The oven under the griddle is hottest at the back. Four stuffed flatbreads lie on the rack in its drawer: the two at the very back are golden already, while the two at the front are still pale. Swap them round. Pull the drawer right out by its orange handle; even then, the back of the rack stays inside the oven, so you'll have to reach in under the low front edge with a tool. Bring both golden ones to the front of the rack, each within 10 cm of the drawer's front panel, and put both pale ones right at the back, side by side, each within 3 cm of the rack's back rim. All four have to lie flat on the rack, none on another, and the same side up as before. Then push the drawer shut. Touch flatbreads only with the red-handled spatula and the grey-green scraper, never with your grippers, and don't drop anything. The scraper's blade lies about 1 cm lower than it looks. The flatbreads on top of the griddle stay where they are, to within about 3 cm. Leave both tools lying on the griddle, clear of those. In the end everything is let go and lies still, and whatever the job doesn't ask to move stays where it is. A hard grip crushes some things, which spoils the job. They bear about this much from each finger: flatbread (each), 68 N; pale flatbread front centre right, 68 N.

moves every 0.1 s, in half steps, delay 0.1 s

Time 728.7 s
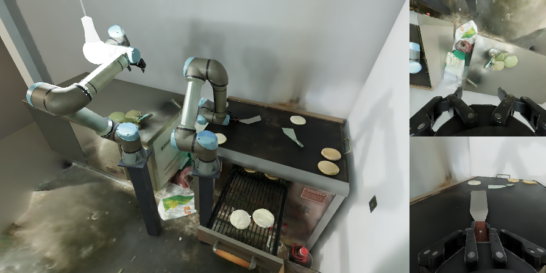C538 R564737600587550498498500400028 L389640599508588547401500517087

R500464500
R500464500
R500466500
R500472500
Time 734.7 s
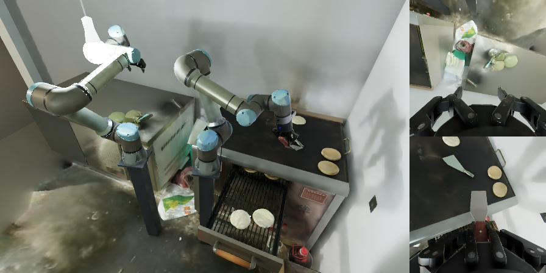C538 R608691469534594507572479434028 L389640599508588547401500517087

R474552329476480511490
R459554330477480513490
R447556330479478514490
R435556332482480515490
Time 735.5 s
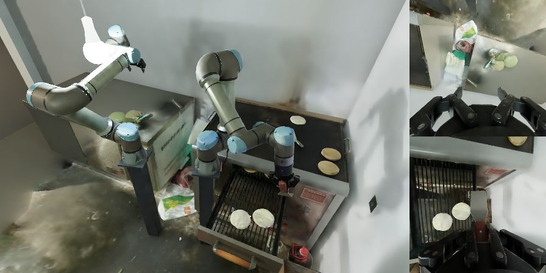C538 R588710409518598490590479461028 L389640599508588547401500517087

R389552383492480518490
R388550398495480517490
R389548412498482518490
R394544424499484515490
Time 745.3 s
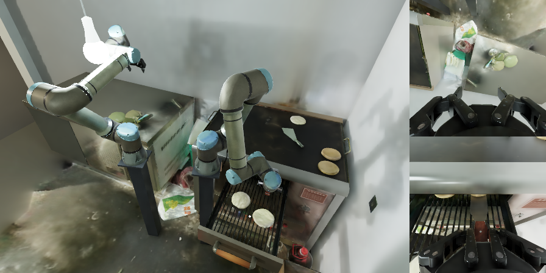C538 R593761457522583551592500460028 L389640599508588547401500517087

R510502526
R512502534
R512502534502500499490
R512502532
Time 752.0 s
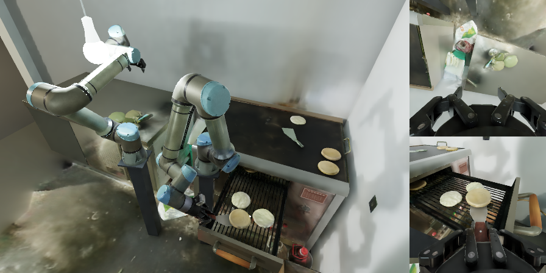C538 R507755406570571503504500400028 L389640599508588547401500517087

R442502515499532498490
R458502513499522498490
R476502509500514500490
R491500503
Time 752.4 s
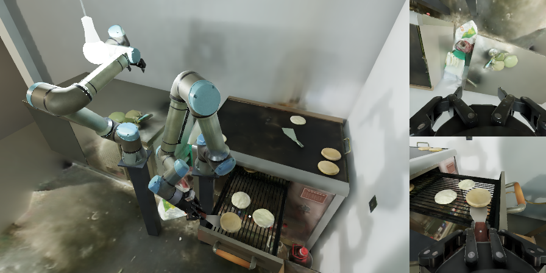C538 R497755408570570489485500401028 L389640599508588547401500517087

hold
hold
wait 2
R503504501503504508490
R503508501503508514490
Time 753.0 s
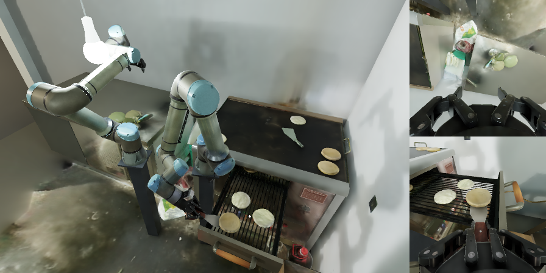C538 R496755408570571488483500401028 L389640599508588547401500517087

R505510502505512519490
R504510501505510519490
R511496500505506526490
R515484499507502531490
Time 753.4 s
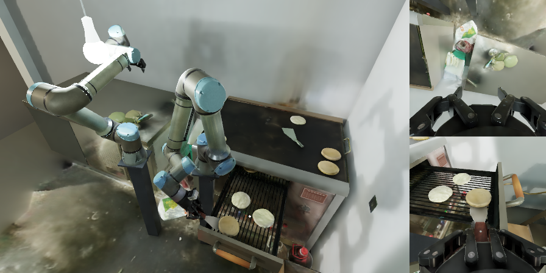C538 R497757408560579486477500403028 L389640599508588547401500517087

R515472499507500531490
R511472500508500527490
R509470501506500523490
R506480500504500518490
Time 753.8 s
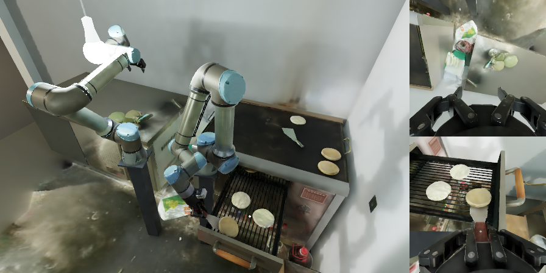C538 R499752408544589489476500403028 L389640599508588547401500517087

R508480499504500518490
R511478500504500518490
R515470499506500523490
R511482500504500516490
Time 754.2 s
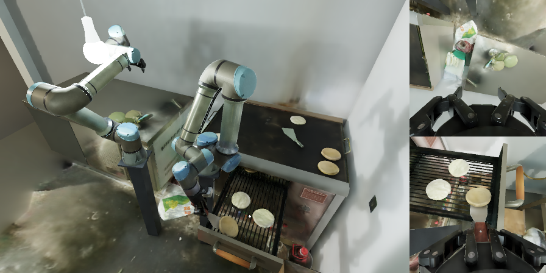C538 R500748408533594492476500403028 L389640599508588547401500517087

R495486504503500514490
R480488509502500510490
R474486516505500513490
R471486515505500513490
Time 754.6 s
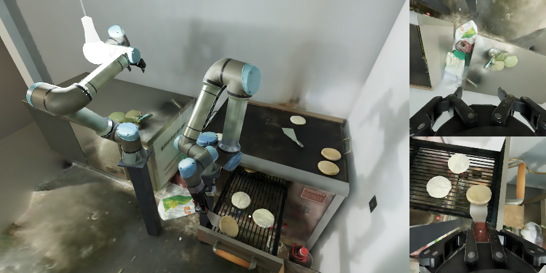C538 R499745409524597494476500403028 L389640599508588547401500517087

R475486513502500512490
R484480510504500518490
R491474510505500526490
R498478507506500521490
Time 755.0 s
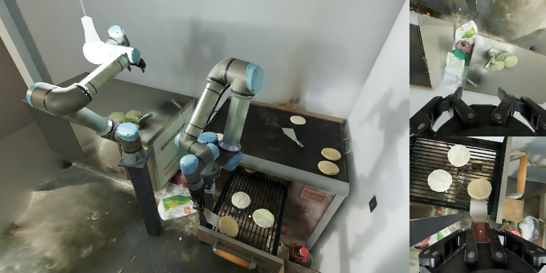C538 R495742411515599497476500403028 L389640599508588547401500517087

R496478506504500524490
R498476505507500525490
R500470506509500535490
R500472506508500533490
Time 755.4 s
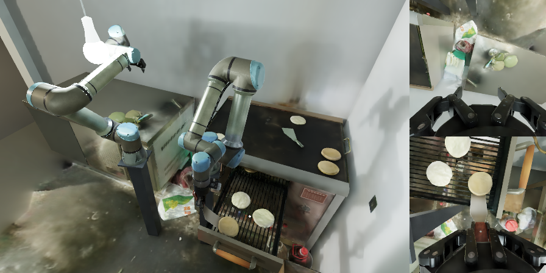C538 R495737413498600501476500403028 L389640599508588547401500517087

R496474506506500521490
R489472504501500508490
R487472505
R485472505
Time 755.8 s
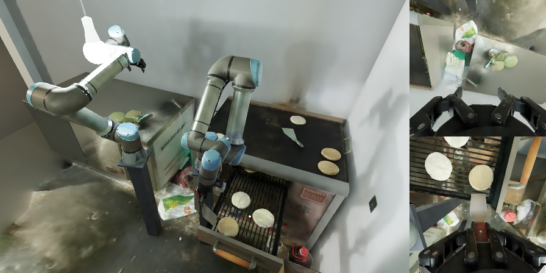C538 R494732414486599504476500403028 L389640599508588547401500517087

R485472505
R485470505
R485470505
R485472505
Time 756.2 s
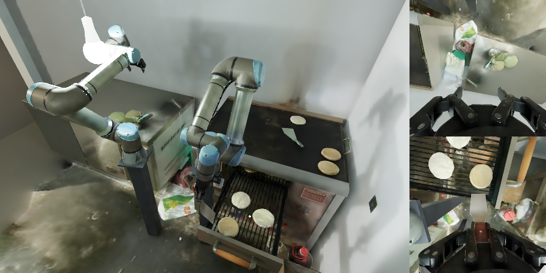C538 R492727415486599504476500403028 L389640599508588547401500517087

R491482503
R496492501
hold
hold
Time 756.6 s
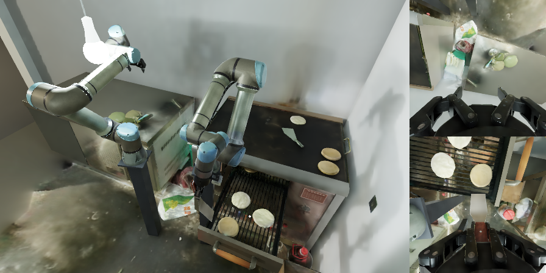C538 R490724416486599503476500403028 L389640599508588547401500517087

hold
R505498490502492499490
R522494467501474497490
R550490433502450495490
R583488402502428493490
R619492382502410493490
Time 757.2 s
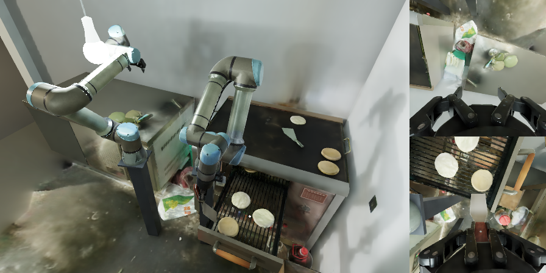C538 R496723408488599502496501400028 L389640599508588547401500517087

R654500378502396493490
R686512386504392492490
R707522403504392492490
R713532429504400494490
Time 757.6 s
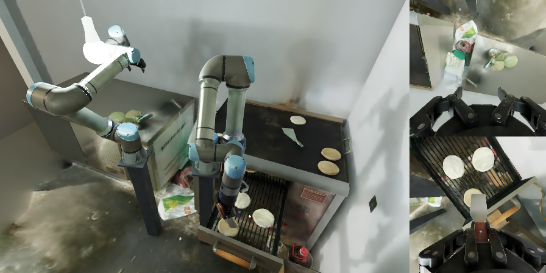C538 R525723386493600497557501418028 L389640599508588547401500517087

R699536456502412495490
R662534477503432497490
R606524493501456497490
R547510500502480499490
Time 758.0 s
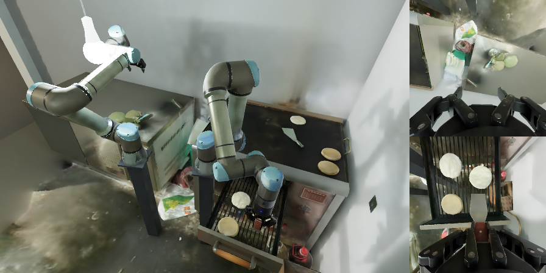C538 R558729378498600496591500457028 L389640599508588547401500517087

R511504500
hold
hold
hold
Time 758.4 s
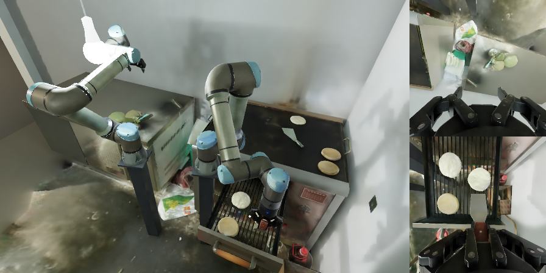C538 R562730378499600497593500463028 L389640599508588547401500517087

hold
R505512502
R510522505
R514530510
R514530510500498500490
R512530510
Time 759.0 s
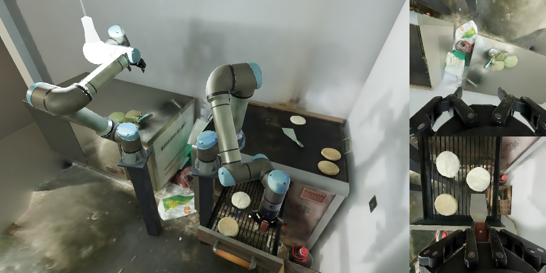C538 R563733379499600497593500463028 L389640599508588547401500517087

R511520513
R509512520
R510504526502498499490
R511502530
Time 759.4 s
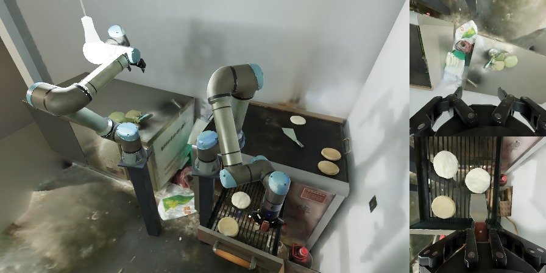C538 R565737381499600497593500463028 L389640599508588547401500517087

R514502533504500499490
R514502533
R512502534504500499490
R512502534
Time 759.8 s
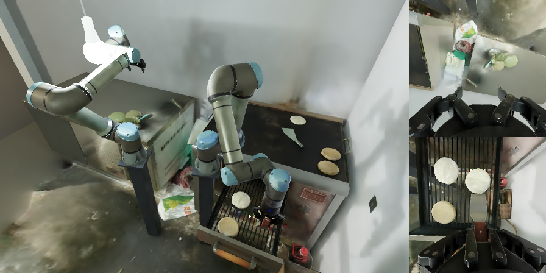C538 R567737386499600499593500463028 L389640599508588547401500517087

R512502534504500499490
R510502526
R510500526
R510502528502500499490
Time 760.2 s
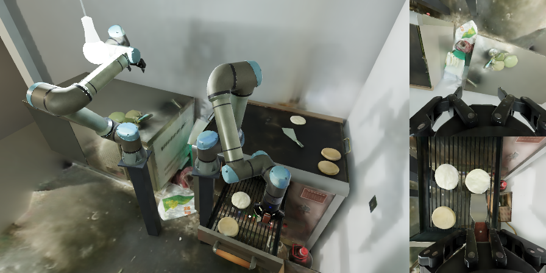C538 R569738392500600500593500463028 L389640599508588547401500517087

R514502533504500499490
R512502534
R512502534504500499490
R512502534
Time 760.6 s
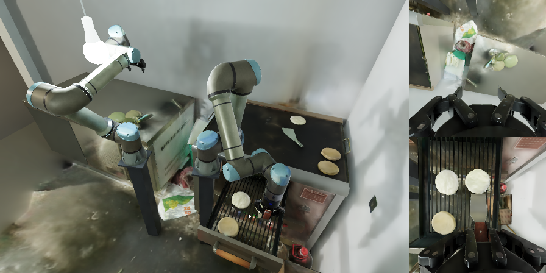C538 R571738397501600502593500463028 L389640599508588547401500517087

R512502534504500499490
R510502528
R510502526
R510502528502498499490
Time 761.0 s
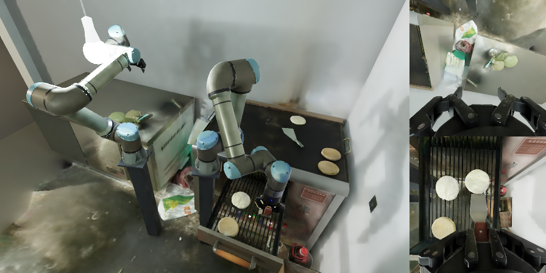C538 R573739402501600504593500463028 L389640599508588547401500517087

R512502532504498499490
R512502532
R512504534504500499490
R512502534
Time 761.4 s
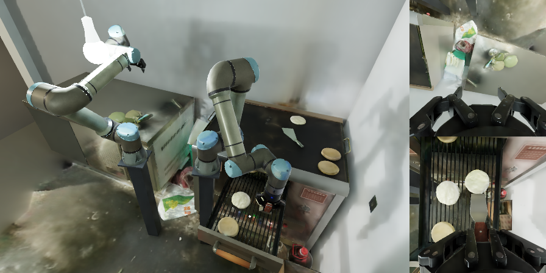C538 R575739407502600506593500464028 L389640599508588547401500517087

R512502534504500499490
R510502526
R510502526
R510502528502500499490
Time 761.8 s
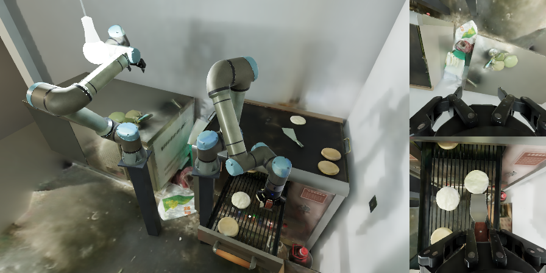C538 R577740412503600507593500464028 L389640599508588547401500517087

R512502534
R512502534504500499490
R512502534
R512502534504500499490
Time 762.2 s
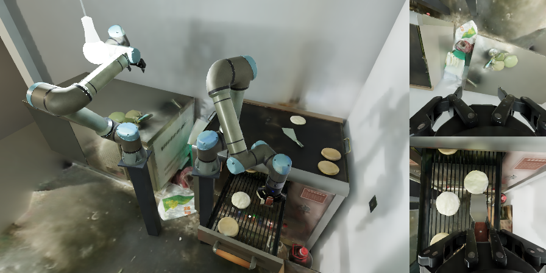C538 R579740418503600509593500464028 L389640599508588547401500517087

R512504534
R510502526503500497490
R510502526
R510502528
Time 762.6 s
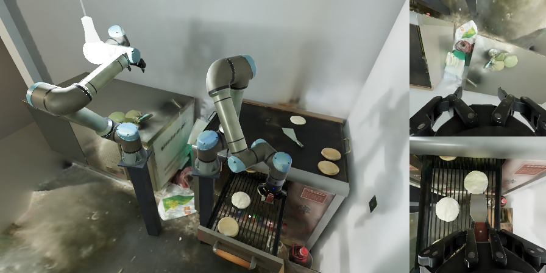C538 R582740423504599511593500464028 L389640599508588547401500517087

R512504532502500499490
R512502532504500499490
R512502532
R510502535504500499490
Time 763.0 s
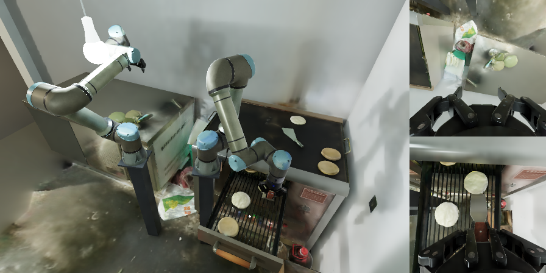C538 R584741428505599512593499464028 L389640599508588547401500517087

R510504535
R510502528
R510502528502500499490
R510502528504500499490
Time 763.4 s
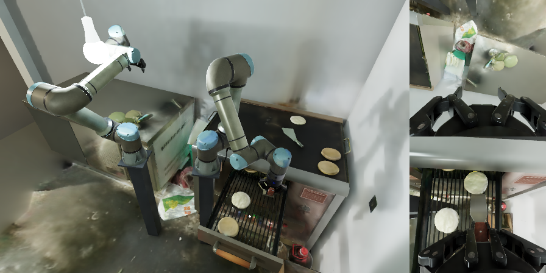C538 R586742433506599513593499464028 L389640599508588547401500517087

R512504532
R512504534504500501490
R512504534
R510504535504500499490
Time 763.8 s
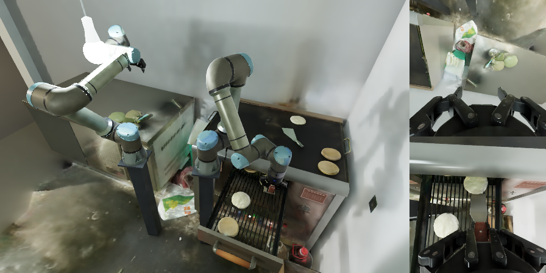C538 R588742439506599516593500464028 L389640599508588547401500517087

R512504532
R508502527
R510502526502500499490
R508502529504500499490
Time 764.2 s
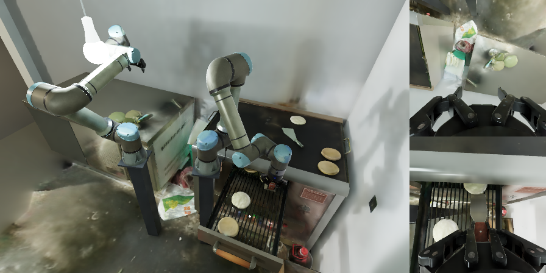C538 R590743444507598517593500464028 L389640599508588547401500517087

R512504534
R510504535504500499490
R512504534
R512504534504500501490
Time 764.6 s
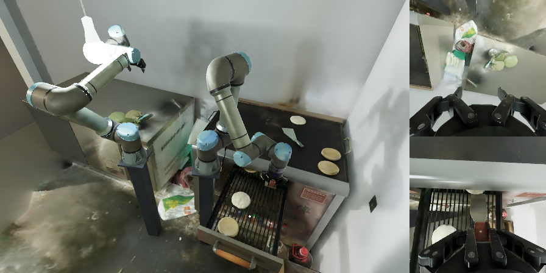C538 R592743449508598519593499464028 L389640599508588547401500517087

R512504534
R508504527504500499490
R499498504
R493496486
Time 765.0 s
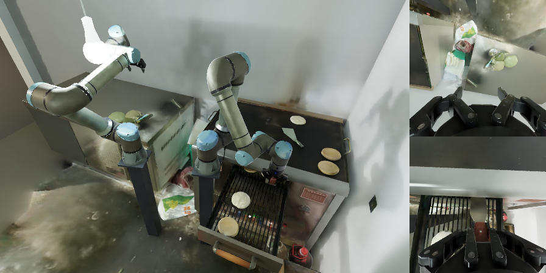C538 R594744454508597521593500464028 L389640599508588547401500517087

R488490472
R489490470
R490490474
R492492477
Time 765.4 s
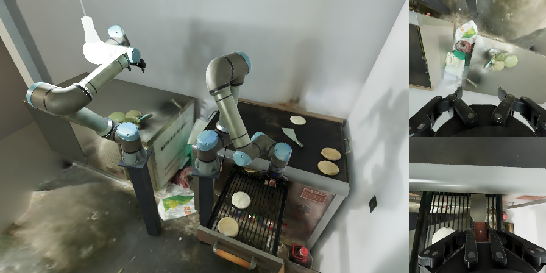C538 R592742450509597521593500464028 L389640599508588547401500517087

R492494479
R492494479
R493494481
R492494484
